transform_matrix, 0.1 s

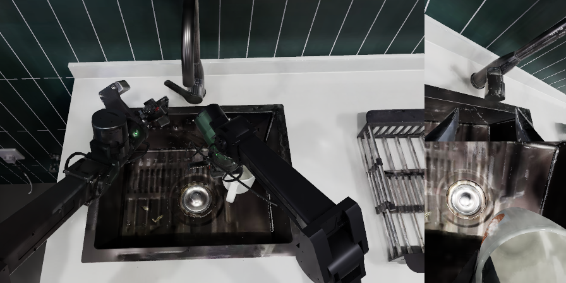R 410 -71 23, 17 2 -98, 12 -99 -1, 6. L 521 81 147, 86 -39 -34, -7 -73 68, 55. Camera 67 -28 829, 46 -2 -89, -4 -100 0
right matrix: 0.978 0.115 0.172 0.410 0.112 -0.993 0.025 -0.071 0.174 -0.005 -0.985 0.023; gripper: 0.006
left matrix: 0.514 -0.066 0.855 0.521 0.560 -0.730 -0.393 0.081 0.650 0.681 -0.338 0.147; gripper: 0.055

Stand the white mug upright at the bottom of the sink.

right matrix: 0.969 0.124 0.213 0.416 0.122 -0.992 0.022 -0.069 0.214 0.005 -0.977 -0.004; gripper: 0.000
left matrix: 0.513 -0.067 0.856 0.521 0.559 -0.730 -0.393 0.081 0.651 0.680 -0.337 0.147
